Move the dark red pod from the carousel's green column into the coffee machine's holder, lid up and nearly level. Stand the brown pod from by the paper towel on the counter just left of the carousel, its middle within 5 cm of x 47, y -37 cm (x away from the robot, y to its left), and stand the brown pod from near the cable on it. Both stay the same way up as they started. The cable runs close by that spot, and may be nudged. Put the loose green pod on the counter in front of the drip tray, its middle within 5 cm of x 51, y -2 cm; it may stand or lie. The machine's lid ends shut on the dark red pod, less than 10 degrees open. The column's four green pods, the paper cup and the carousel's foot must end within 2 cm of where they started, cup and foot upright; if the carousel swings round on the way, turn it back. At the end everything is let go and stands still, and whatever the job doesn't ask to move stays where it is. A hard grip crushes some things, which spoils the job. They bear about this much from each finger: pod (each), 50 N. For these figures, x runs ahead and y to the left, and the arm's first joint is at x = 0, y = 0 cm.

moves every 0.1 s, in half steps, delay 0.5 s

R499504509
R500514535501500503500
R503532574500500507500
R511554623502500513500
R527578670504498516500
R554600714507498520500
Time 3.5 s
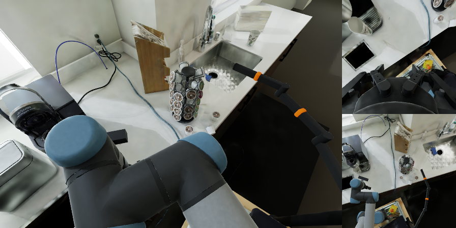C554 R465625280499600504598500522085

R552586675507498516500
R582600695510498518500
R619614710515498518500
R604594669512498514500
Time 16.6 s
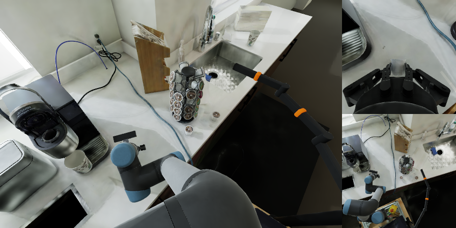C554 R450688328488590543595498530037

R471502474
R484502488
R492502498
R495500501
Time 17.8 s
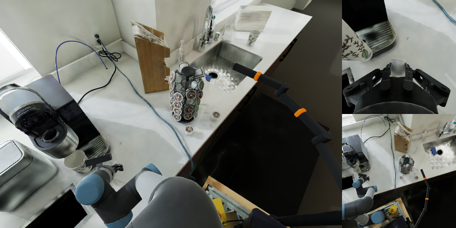C554 R430689309485587548595500530037

R500510500
R500514500
R500516500
R501518498
R501518498
R501516498
R504516498
R504512498
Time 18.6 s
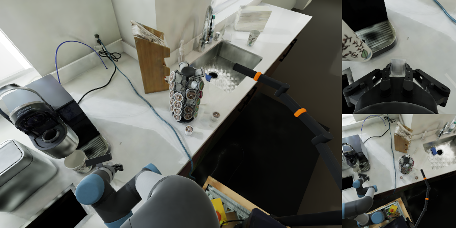C554 R429690309485587548595500530037

R504512498
R504512498
R504512498
R504512498
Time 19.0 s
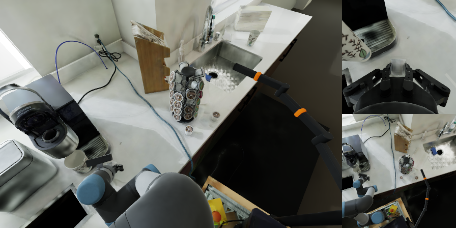C554 R429692310485587548595500530037

R504512498
R504512498
R505512496
R505510496
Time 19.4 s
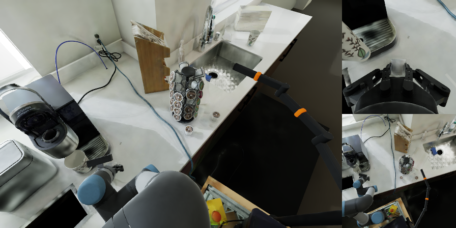C554 R429693310485586548595500530037

R505510496
R504510498
R504512498
R504510498
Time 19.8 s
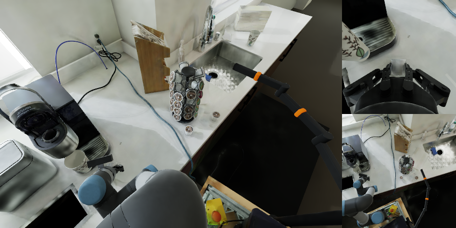C554 R429694310485586548595500530037

R504508498
R504506498
R504506498
R504504498
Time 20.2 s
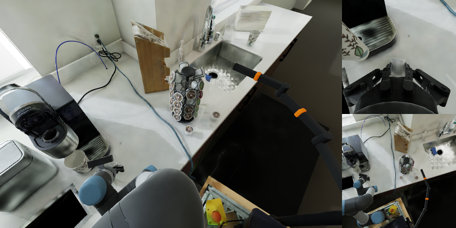C554 R429695309485586548595500530037

R502502497
hold
hold
hold
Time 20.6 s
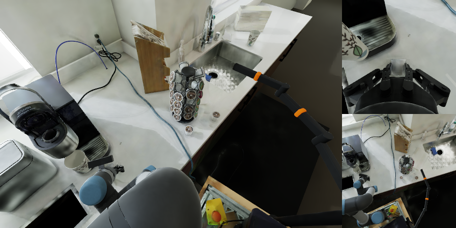C554 R429696309485586548595500530037

hold
hold
R500498500500500500532
R499498502500500500532
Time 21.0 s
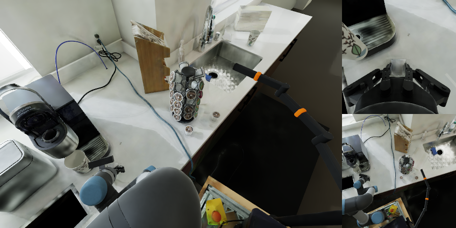C554 R430696309486587548595499530037

R499498502502500501532
R499498502502500501532
R499498502502500501527
R500500500500500500513
R500500500
hold
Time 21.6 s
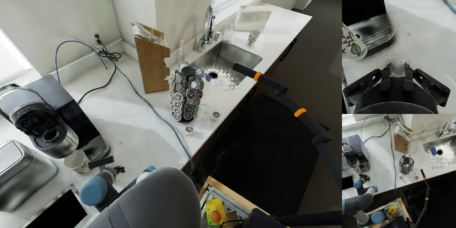C554 R430696309486587547595499530041

hold
hold
hold
hold
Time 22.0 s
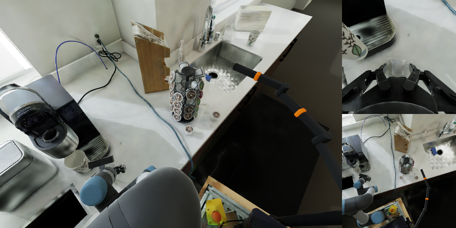C554 R430696309485587548595500530068

hold
R503480490
R508462482
R538438476
R567420473
R601408474
R625400477
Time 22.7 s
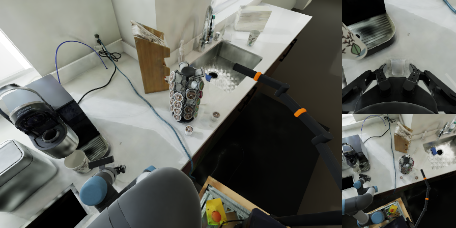C554 R430696309486587548595499530068

R641396479
R648396481
R616422485
R610430486
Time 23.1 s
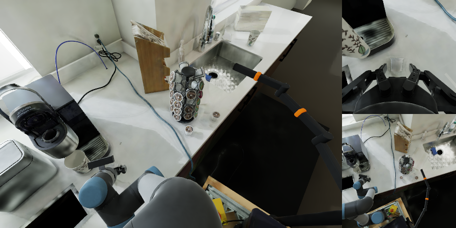C554 R433689307485587548595500530068

R606432486
R593442488
R582450488
R557468490
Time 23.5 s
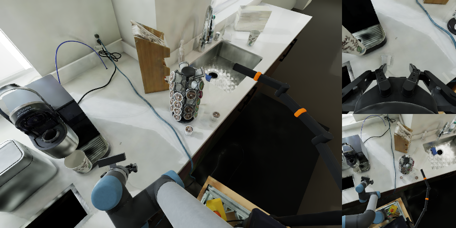C554 R451675305485587548595500530068

R536482494
R521492496
R511498497
R507502497
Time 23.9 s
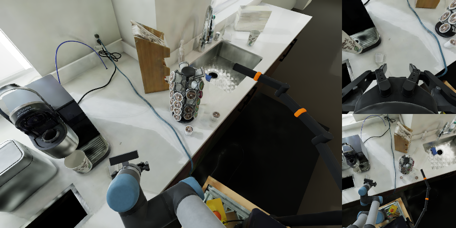C554 R462666303485587548595500530068

R504504498
R503504499
R503504499
hold
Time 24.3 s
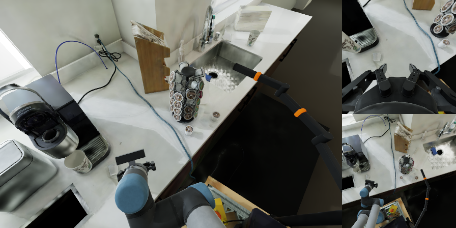C554 R466664303485586548595500530068

hold
hold
hold
hold
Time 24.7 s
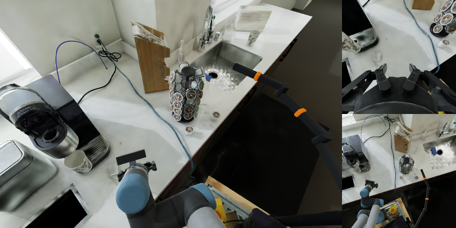C554 R467664302486587548595500530068

R501500510
R510500534
R526502574497500498500
R549502622495502497500
R579506668493502496500
R618510709492502498500
R602510672494502499500
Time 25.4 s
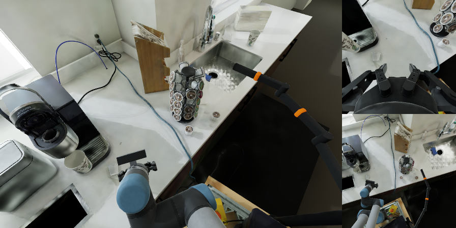C554 R467664303486587548595499530068

R639516692
R681524705496502500500
R655520666
R701528678
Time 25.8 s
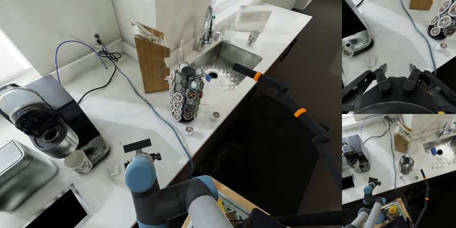C554 R472665315487588546596499529068

R656522630
R702530638501502503500
R747540640505504503500
R707534609505504503500
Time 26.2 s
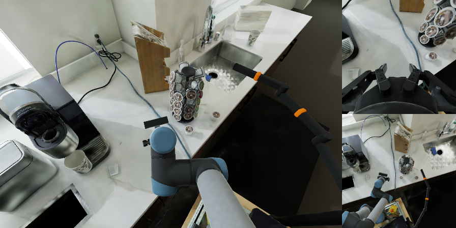C554 R491668341488589543596499529068

R741540604507504504500
R756544587508504502500
R703536565506502501500
R707538551507502500500
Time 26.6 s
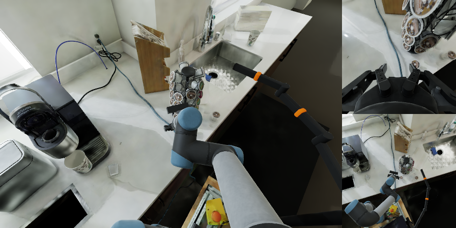C554 R509671356488590543596500528068

R686534536507502500500
R654528526507502500500
R608520518
R568512510
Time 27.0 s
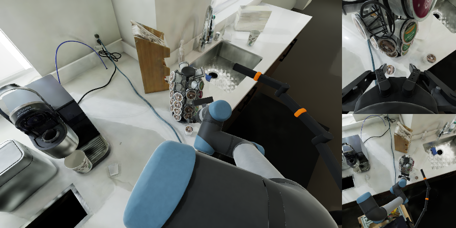C554 R541676370487588545596501526068

R537506508
R519502504
R510500503
R505500503
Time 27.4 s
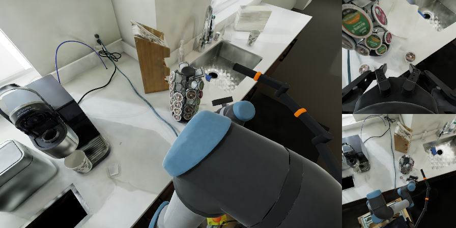C554 R560680374487587547597500526068

R502498504
R502498504
hold
hold
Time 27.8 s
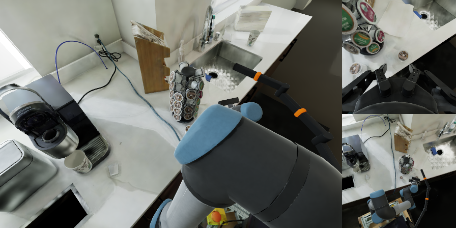C554 R566681375487587548597500525068

hold
hold
hold
R499508509
